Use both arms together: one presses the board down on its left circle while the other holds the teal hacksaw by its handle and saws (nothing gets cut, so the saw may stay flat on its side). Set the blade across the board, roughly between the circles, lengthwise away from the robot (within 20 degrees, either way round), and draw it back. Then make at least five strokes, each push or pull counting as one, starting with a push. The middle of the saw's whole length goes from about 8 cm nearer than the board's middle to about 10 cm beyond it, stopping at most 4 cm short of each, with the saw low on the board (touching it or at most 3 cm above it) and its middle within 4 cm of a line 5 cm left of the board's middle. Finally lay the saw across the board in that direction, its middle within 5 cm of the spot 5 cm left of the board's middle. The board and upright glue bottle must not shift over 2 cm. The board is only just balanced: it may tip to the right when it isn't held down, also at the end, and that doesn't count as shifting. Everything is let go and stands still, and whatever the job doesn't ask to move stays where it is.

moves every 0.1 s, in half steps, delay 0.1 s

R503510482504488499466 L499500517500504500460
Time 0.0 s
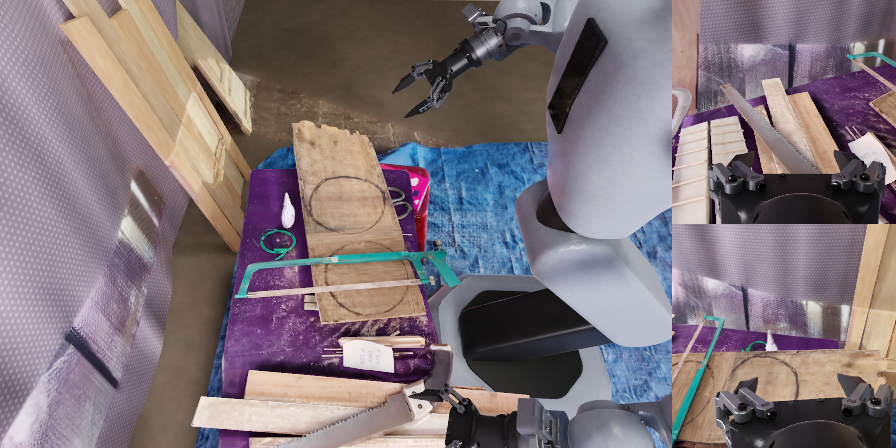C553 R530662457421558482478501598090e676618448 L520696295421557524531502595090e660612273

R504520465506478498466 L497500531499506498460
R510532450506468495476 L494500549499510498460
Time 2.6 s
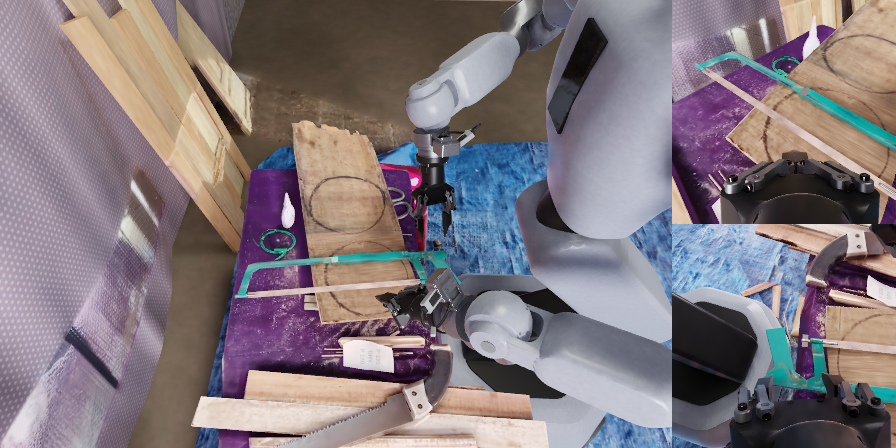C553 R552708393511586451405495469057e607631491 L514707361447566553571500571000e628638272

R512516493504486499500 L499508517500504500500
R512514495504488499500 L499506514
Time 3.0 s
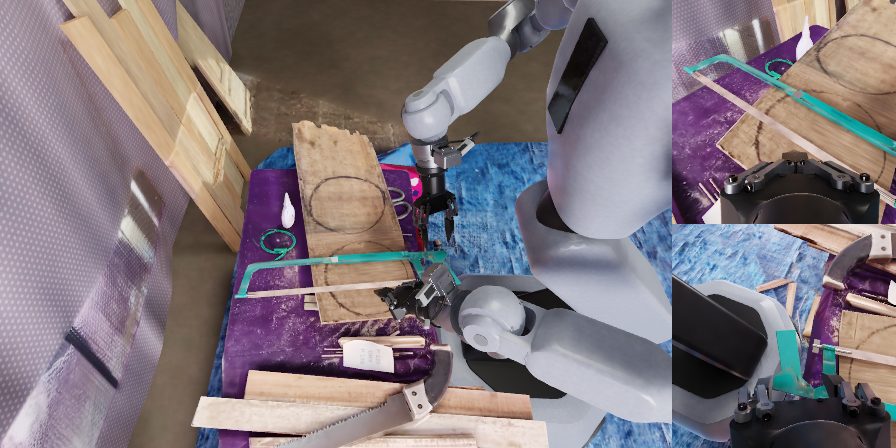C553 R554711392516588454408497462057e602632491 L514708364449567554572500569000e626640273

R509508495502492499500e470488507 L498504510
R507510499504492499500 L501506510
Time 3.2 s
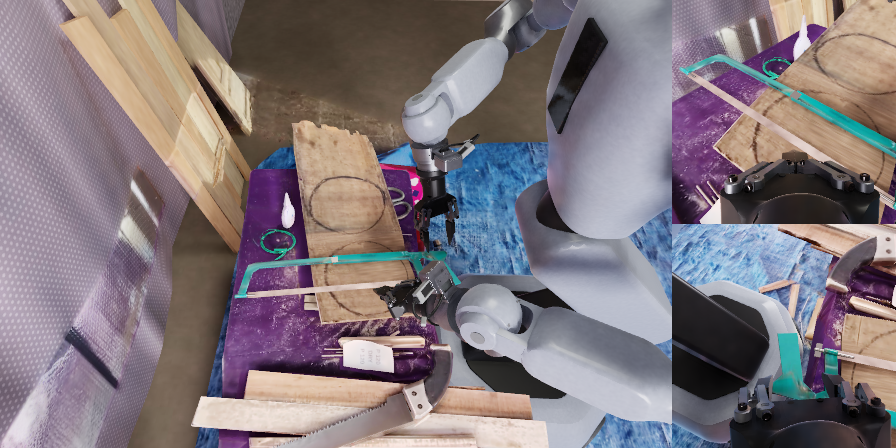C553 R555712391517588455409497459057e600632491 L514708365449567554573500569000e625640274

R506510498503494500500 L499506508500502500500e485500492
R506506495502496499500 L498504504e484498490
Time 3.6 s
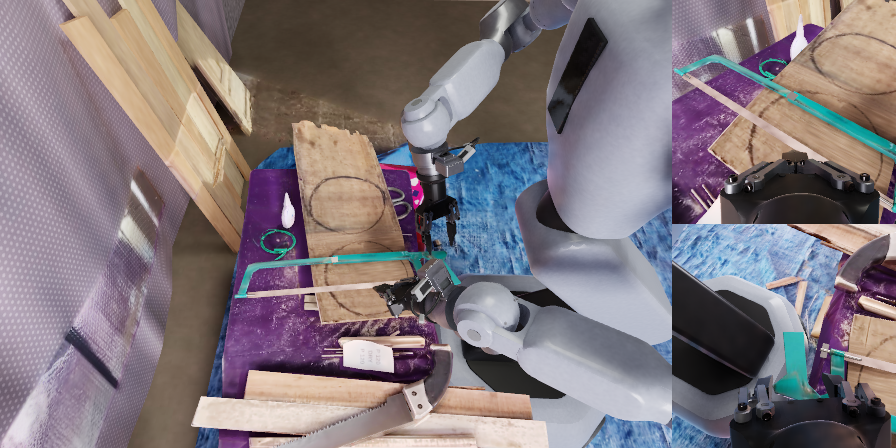C553 R556713390519588456410498457057e597631491 L514709366449567555573500568000e623640273

R498502504
hold
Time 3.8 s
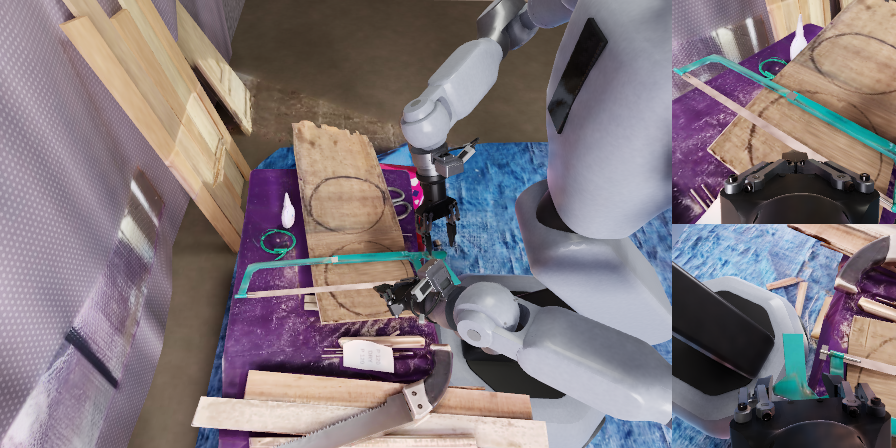C553 R556713390519588457410498457057e596631491 L514709366449567555573500568000e623640273

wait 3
R503520487 L492522509
R507540474 L486546517
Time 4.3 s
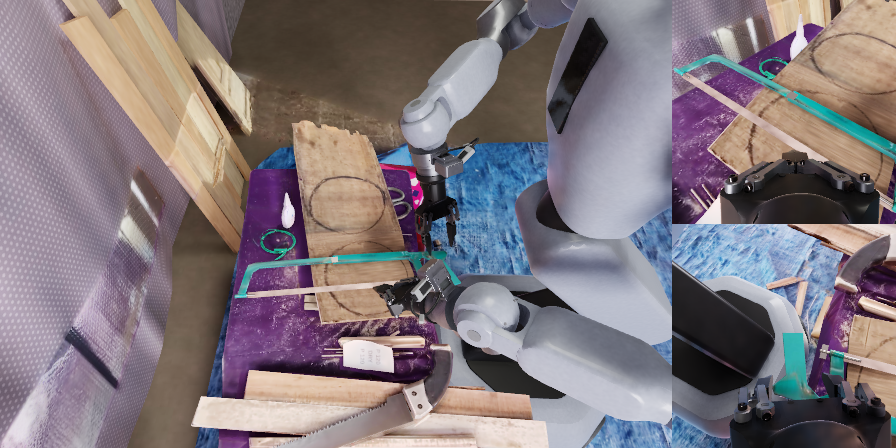C553 R555714390519588457410498457057e596632490 L513710367449567555573500568000e622641274

R513548466 L489556515
R517552467 L494554505
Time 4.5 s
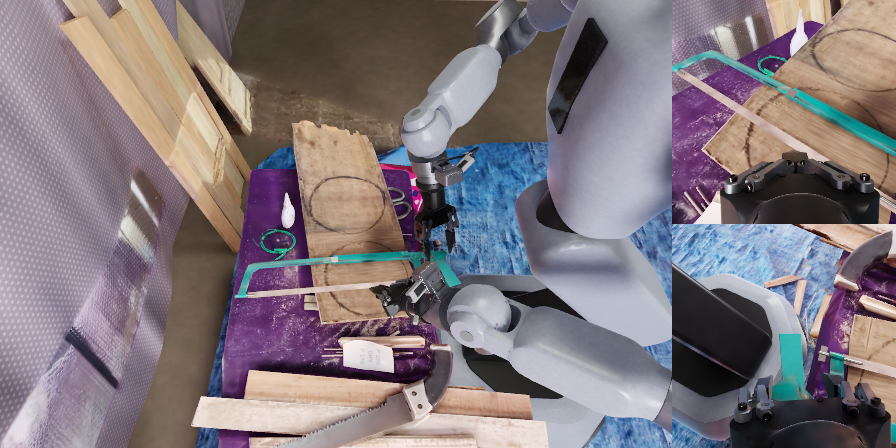C553 R556719387519588457410498457057e595634488 L512716369449566555573500568000e621643276

R513540476 L500544497
R511528483e495506491 L505534493
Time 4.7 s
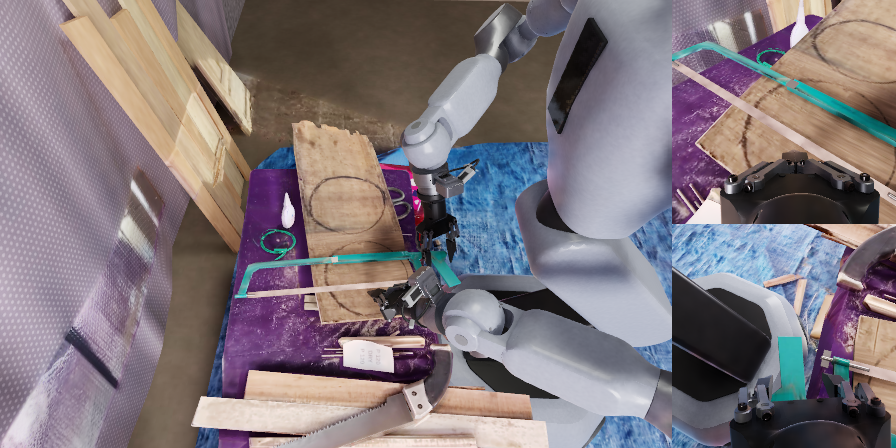C553 R557724384519588457410498457057e595636486 L512720368449567555573500568000e620644277

R505514493498500501460e494500500 L505518496
R502504496500500500460 L506516495
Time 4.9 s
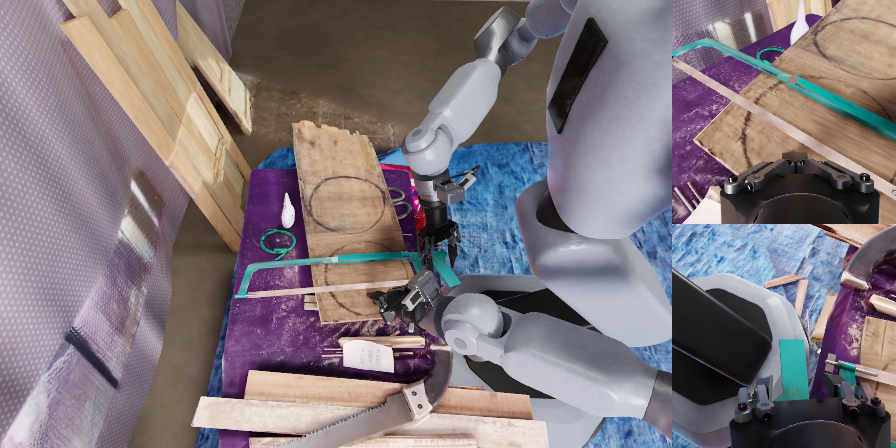C553 R558725383519588457410498457045e595637485 L511720369449565556573500568000e620644277

R502498499499500498460 L508516494
R500498497500500500472 L508516494
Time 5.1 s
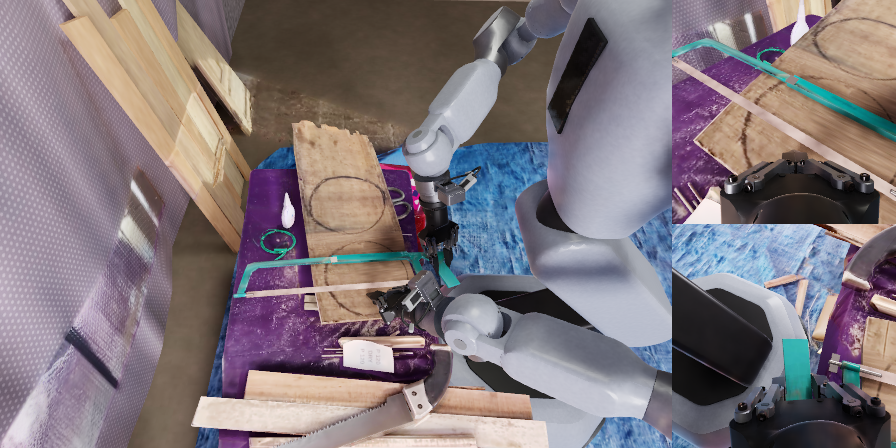C553 R558725383519588457410498457028e595637485 L511720369449565556573500568000e620644277

R499498498500500500472 L509516495
R499498498500500500472 L509516495
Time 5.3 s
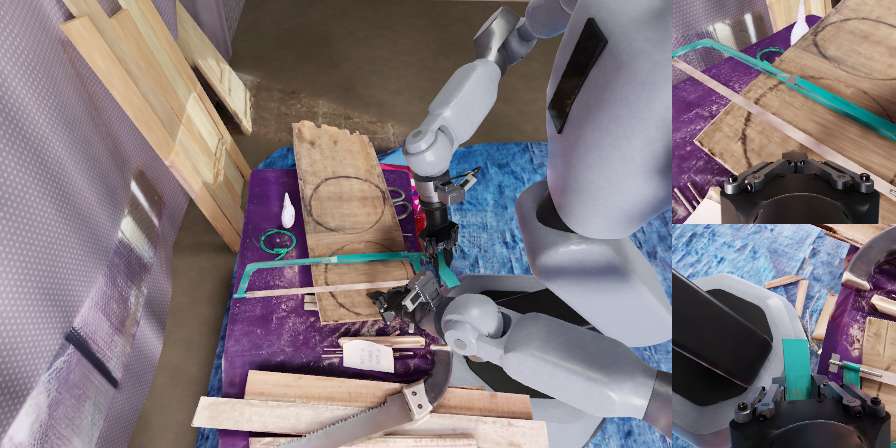C553 R558725383519588457410498457028e595636485 L511720369449565556573500568000e620644277

R499488517 L508516494
R496476535 L508516494
R490478560498498501490 L509516495
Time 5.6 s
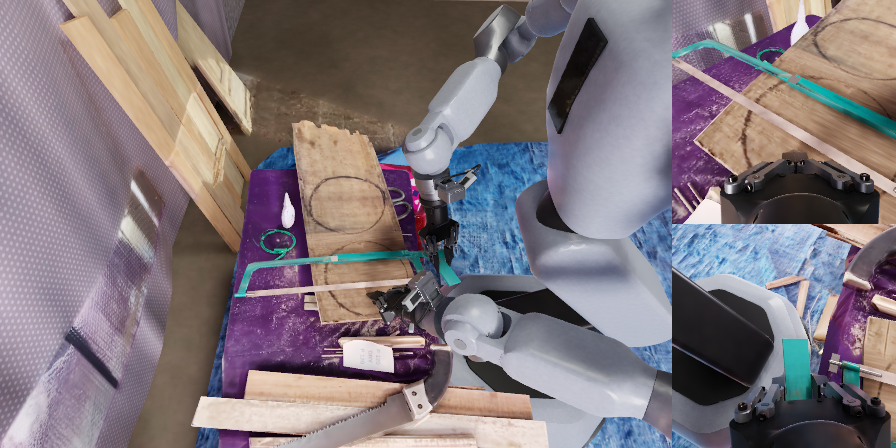C553 R558724387520588457410499457028e595634488 L511720369449565556573500568000e620644277

R490484566498496501490 L509516495
R490492560 L508516494
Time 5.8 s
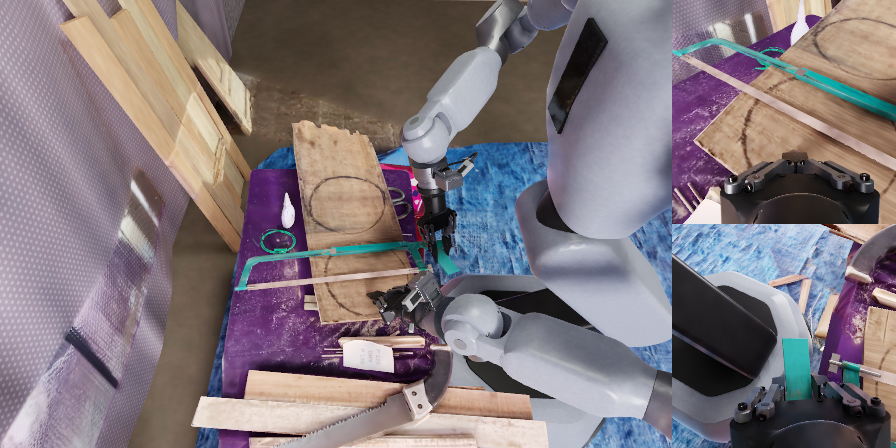C553 R557722394520588457411498455028e596630491 L511720369449565556573500568000e620644277

R494494558501498502490 L508516494
R496494566500496500490 L509516495
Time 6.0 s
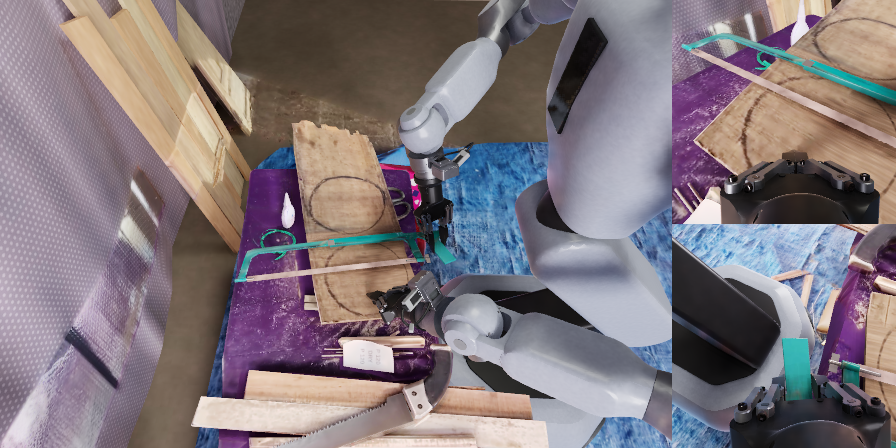C553 R557721399520588457411498454028e598627495 L511720369449565556573500568000e620644277

R493496560 L509516495
R495498562501498502490 L508516494
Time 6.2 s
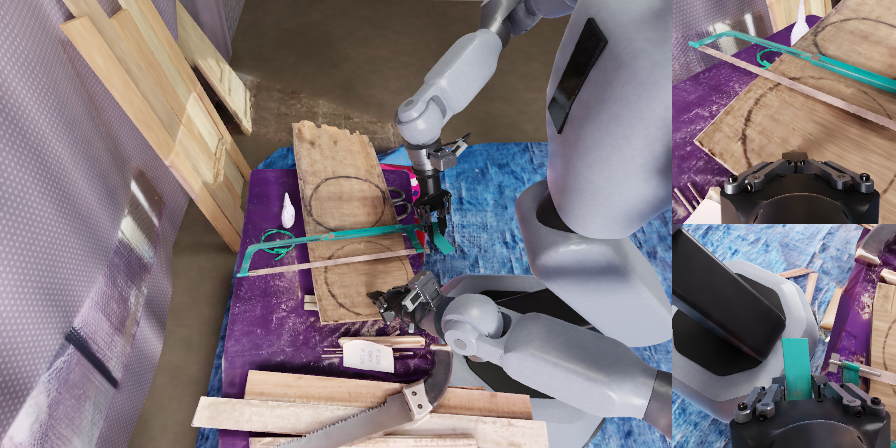C553 R556721406521588457412499453028e599623497 L511720369448565556573500568000e620644277

R501496567 L508516494e495498494
R502498561 L509516495
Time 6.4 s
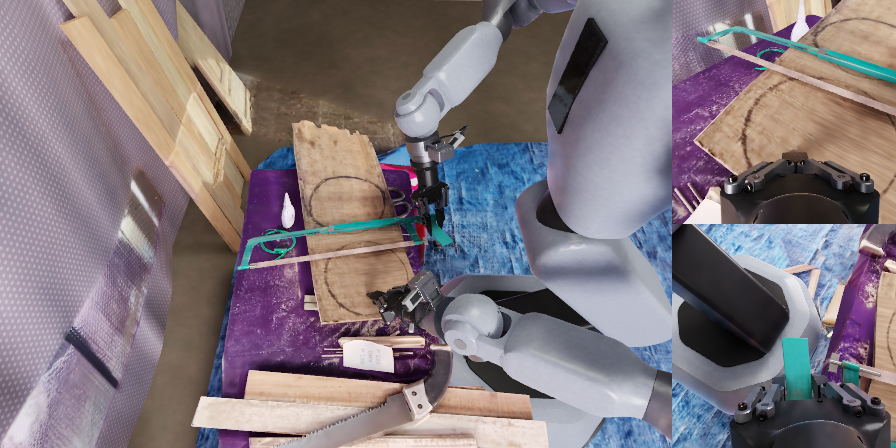C553 R557721412522588457412498452028e600619500 L511720369448565556573500568000e620644277

R519500554500498500490 L509516495
R538500552 L509516495
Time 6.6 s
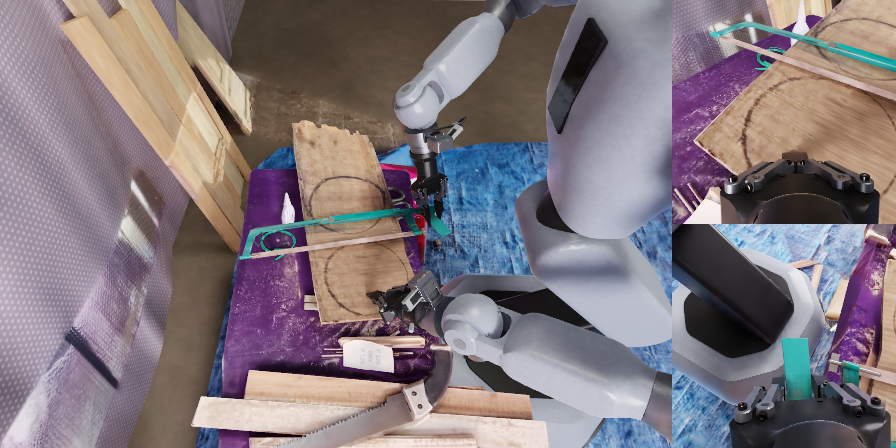C553 R558721418521588457412498452028e602615503 L511720369448565556573500568000e620644276

R537500544 L509516495
R543502526 L509516495
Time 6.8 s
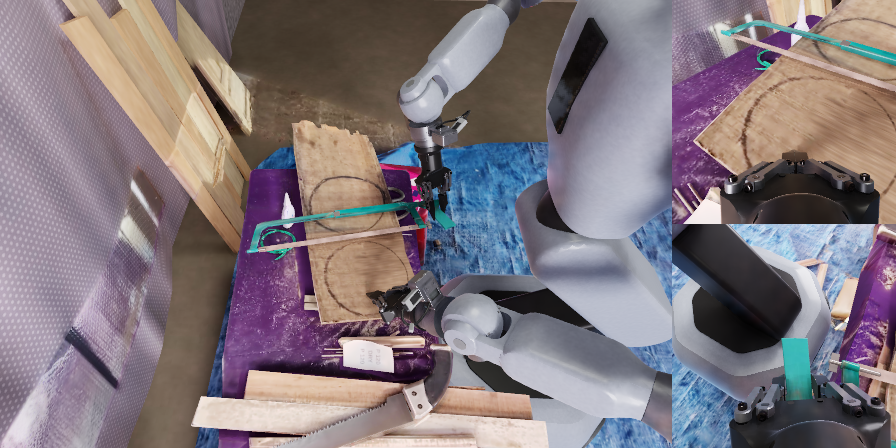C553 R562721423522588458413498451028e604611505 L511720369448565556573500568000e619644276

R547502513 L510516494
R550502510 L509516492
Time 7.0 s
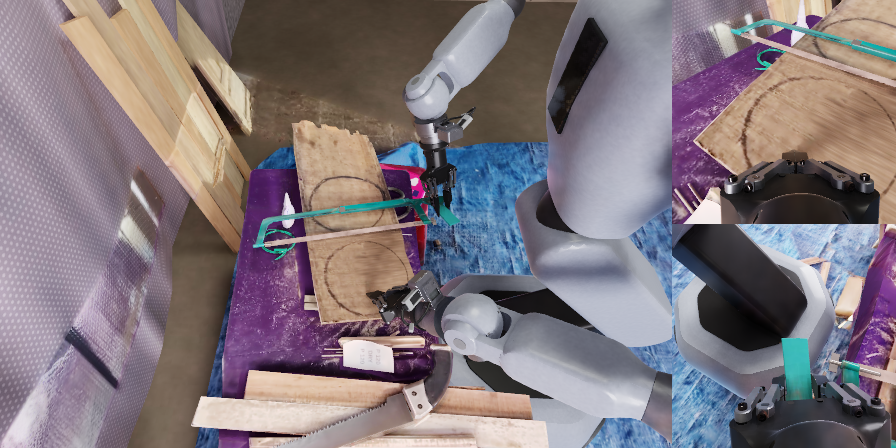C553 R566721425521588458412498452028e606607506 L511720369448565556573500568000e619644276

R544502505 L508516494
R531500503 L509516495
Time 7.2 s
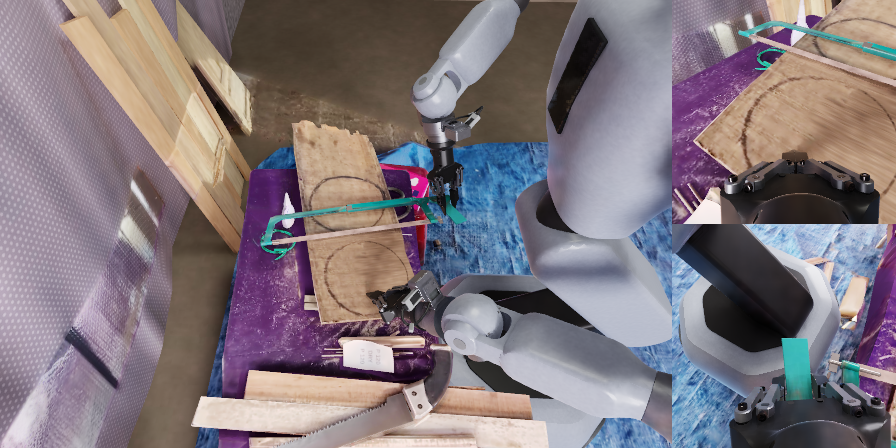C553 R570722426521588458412498452028e608605507 L511720369448565556573500568000e619644276

R525500502 L510516494
R523500502 L509516492
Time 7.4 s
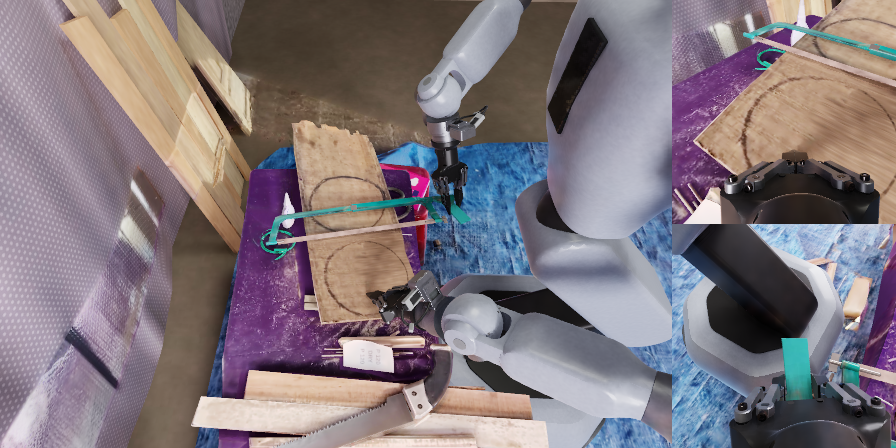C553 R572722426521588458412498452028e608603508 L511720369448565556573500568000e619644276

R523500502 L509516492
R520500499 L510516494
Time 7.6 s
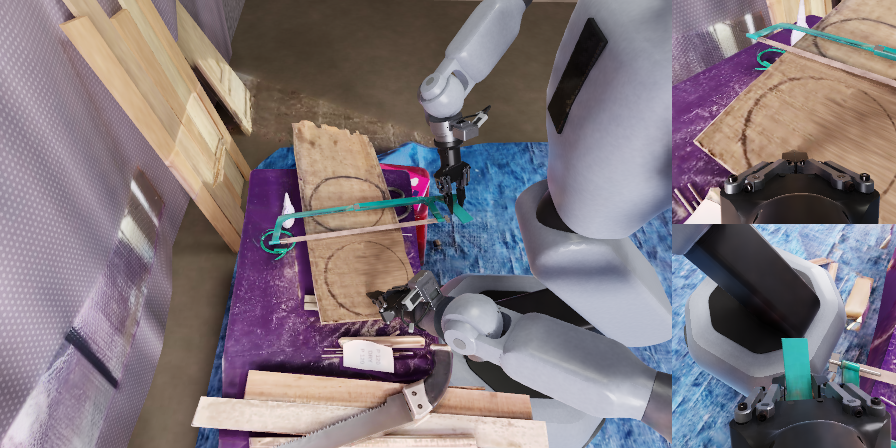C553 R573722427521588458412498452028e609602508 L511720369448565556573500568000e619644276

R518500500 L510516494
R518500500 L509516492e494496492
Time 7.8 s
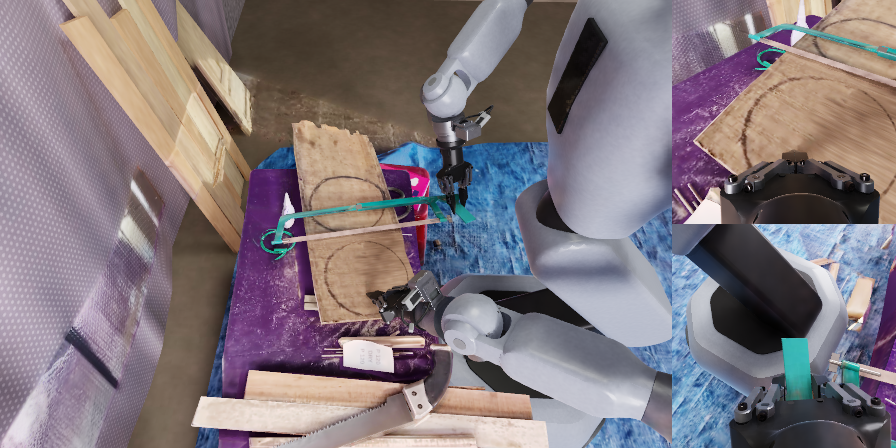C553 R575722427521588458412498452028e609602508 L511720369448565556573500568000e619644276

R517500501 L509516492e494496492
R516500500 L510516494
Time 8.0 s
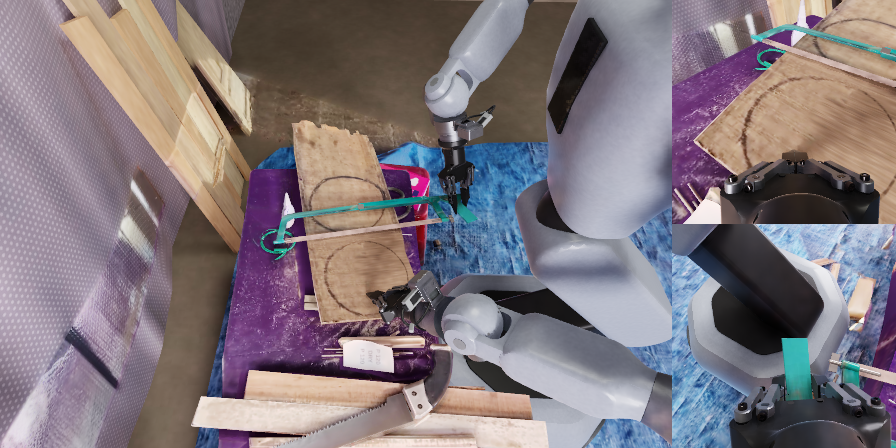C553 R576722427521588458412498452028e610601509 L511720369448565556573500568000e619644275

R513500500 L510516494
R509498498 L509516492
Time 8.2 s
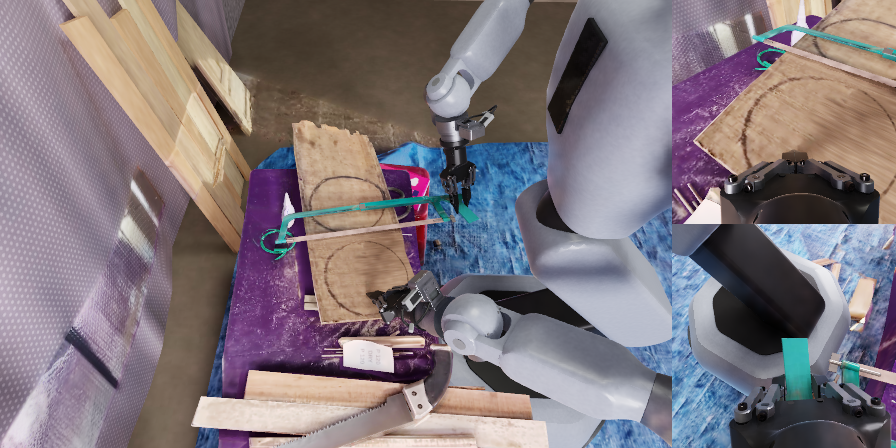C553 R577722427521588458412498452028e610601509 L511720369448565556573500568000e619644275

R507498499 L509516492
R506498498 L510516494
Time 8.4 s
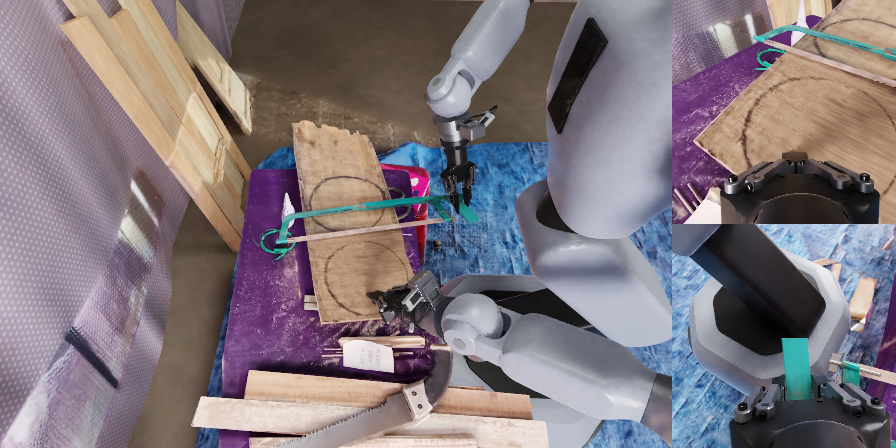C553 R577722427521588458413498452028e610600509 L511720369448565556573500568000e619644275

R506500498 L510516494
R506500498 L510516494
R506500498 L509516492
R504500499 L509516492
L510516494
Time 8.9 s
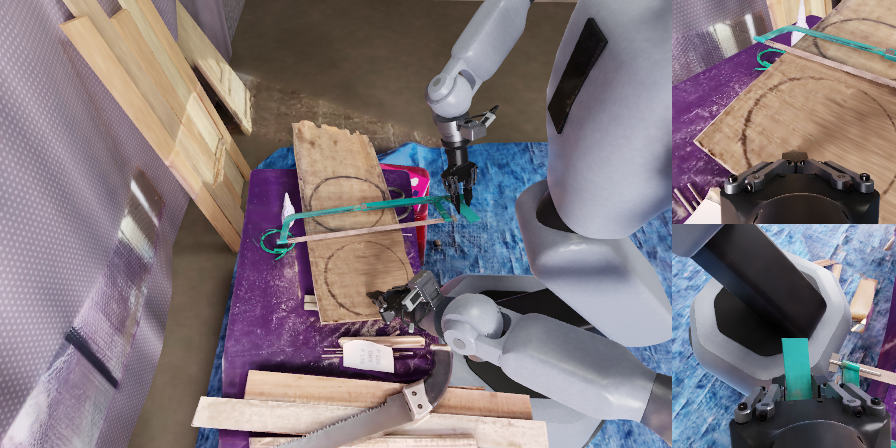C553 R577722427522588458413498452028e610600509 L511720369448565556573500568000e619644275

L510516494
L509516492
L509516492
L510516494
L510516494
R476498497 L509516492
R452496493 L509516492
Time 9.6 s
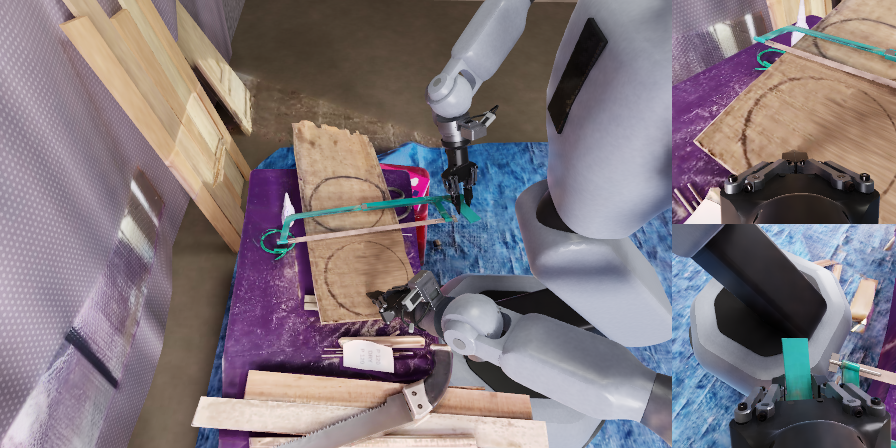C553 R577722427523588458413499451028e609602508 L511720369448565556573500568000e619644275

R424494488 L510516494
R412492488 L510516494
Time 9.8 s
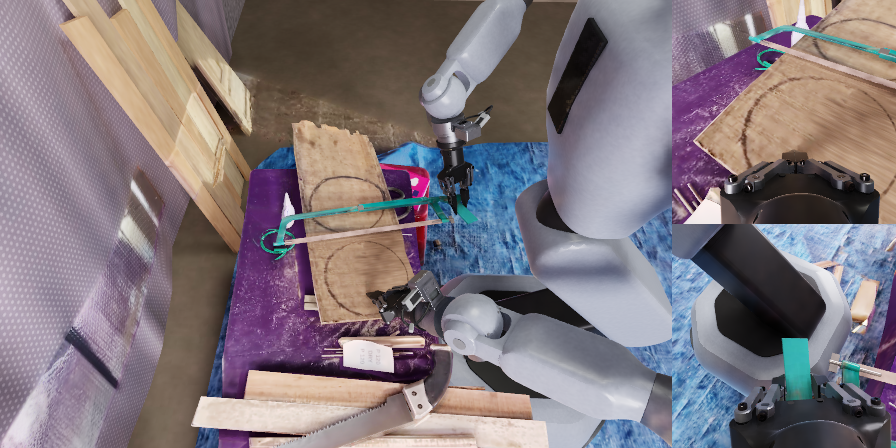C553 R572721426524588458413500451028e608605507 L511720369448565556573500568000e619644275

R414492488 L509516492
R416492490 L510516494
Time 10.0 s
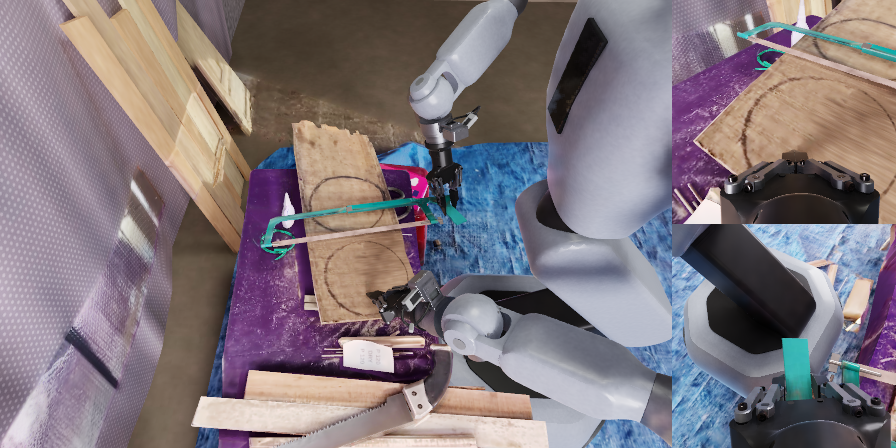C553 R565721424523588458413500451028e605609506 L511720369448565556573500568000e619644275

R414492488 L510516494
R412492488 L510516494
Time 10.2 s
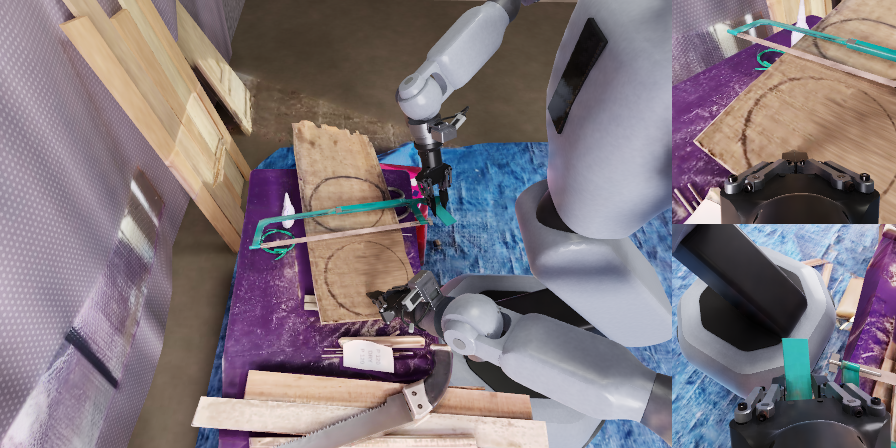C553 R558720423524588458413500451028e602613504 L511720369448565556573500568000e619644275

R433494491 L510516494
R434494493 L509516492
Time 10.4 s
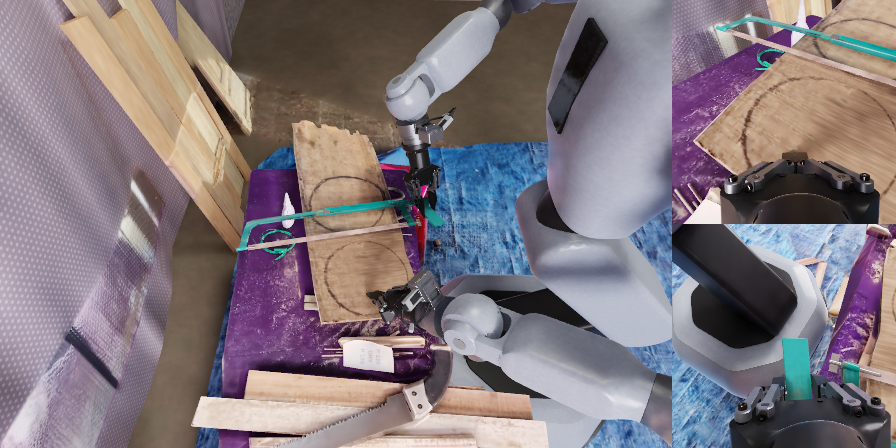C553 R551720422523588458413499451028e599616502 L511720369448565556573500568000e619644275

R424492491 L510516494
R414490488 L510516494
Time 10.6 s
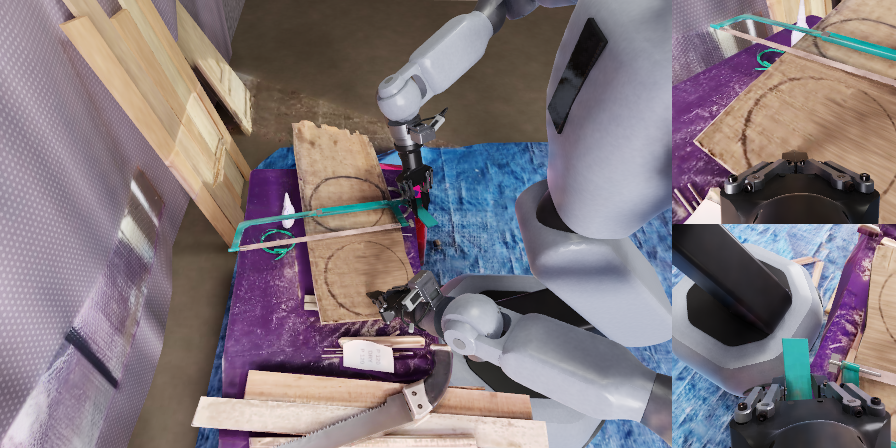C553 R546720421524588458413500450028e595619500 L511720369448565556573500568000e619644275

R421490490 L509516492
R427492491 L510516494
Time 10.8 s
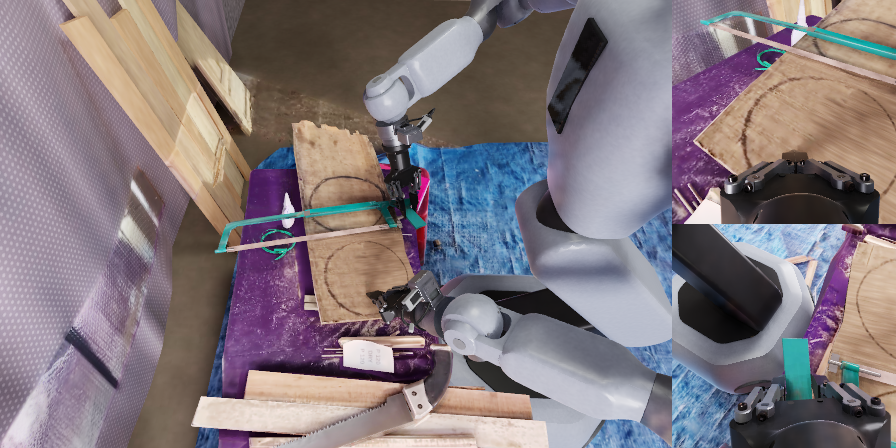C553 R539719420523588458413499451028e591622497 L511720369448565556573500568000e619644275

R475496498 L510516494
R522500505e510472521 L510516494
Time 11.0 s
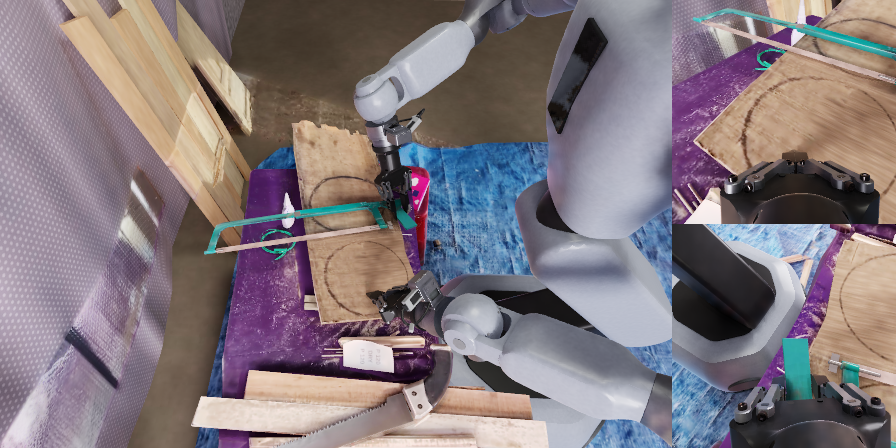C553 R535718420522588458413498451028e590622497 L511720369448565556573500568000e619644275

R557502512e527458532 L509516492
R568504513 L509516492
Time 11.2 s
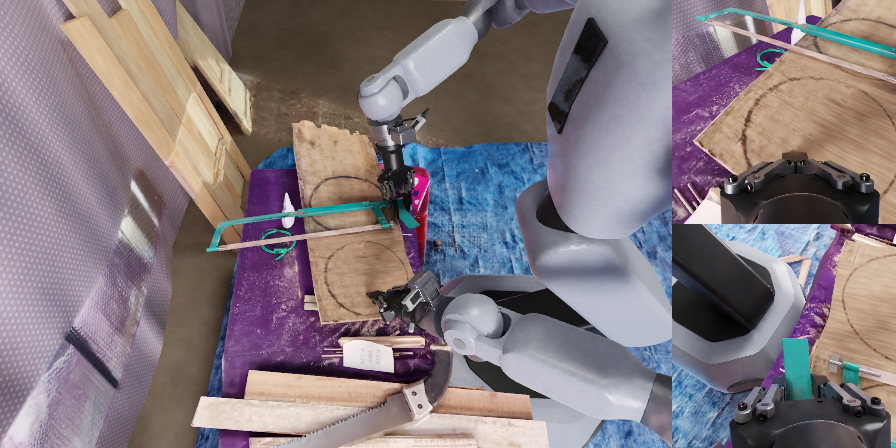C553 R541719421522588458413498451028e592619499 L511720369448565556573500568000e619644275

R567504509 L510516494
R567504509 L510516494
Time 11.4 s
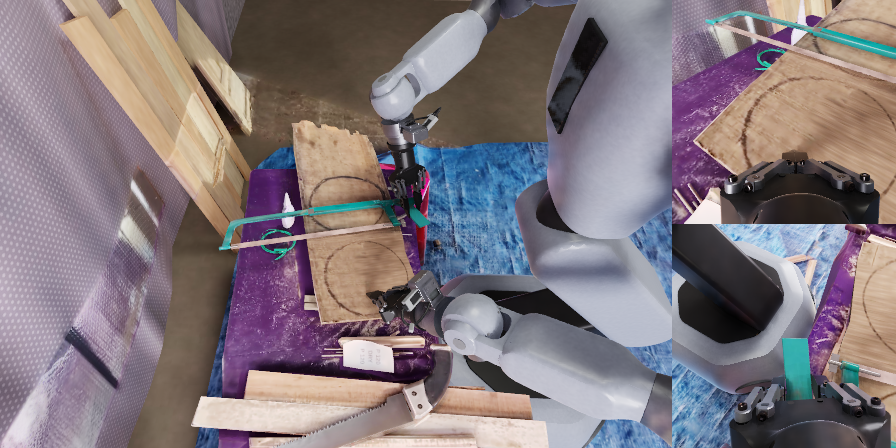C553 R548720422522588458413498451028e596615502 L511720369448565556573500568000e619644275

R567504509 L509516492
R570504509 L509516492
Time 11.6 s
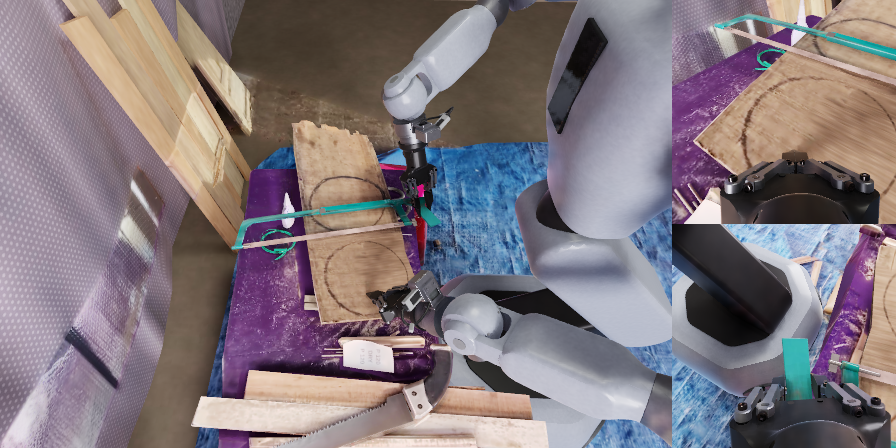C553 R555720423522588458413498451028e600612504 L511720369448565556573500568000e619644275

R549502506 L510516494
R550502507 L510516494
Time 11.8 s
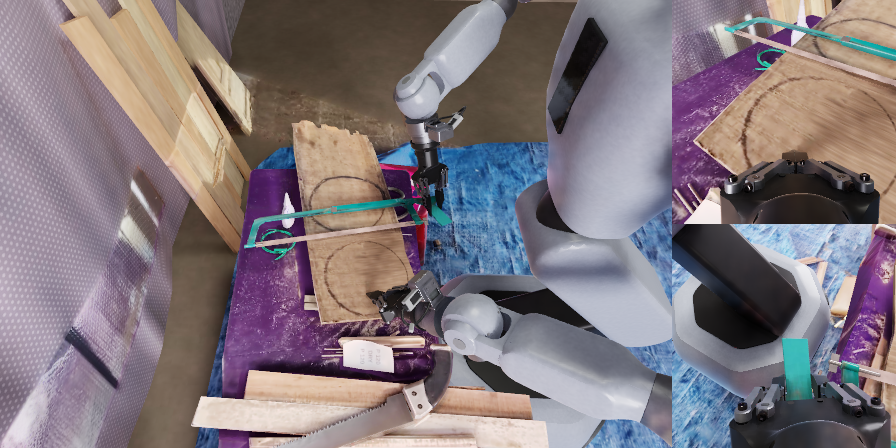C553 R561721424522588458413499451028e603609506 L511720369448565556573500568000e619644275

R557504509 L509516492
R567506512 L509516492
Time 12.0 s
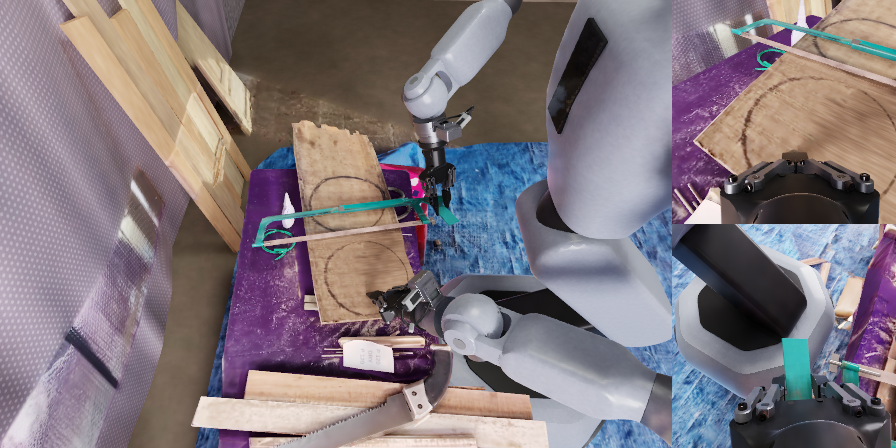C553 R567721425521588458413498451028e605605507 L511720369448565556573500568000e619644275

R562504508 L510516494
R559504508 L510516494
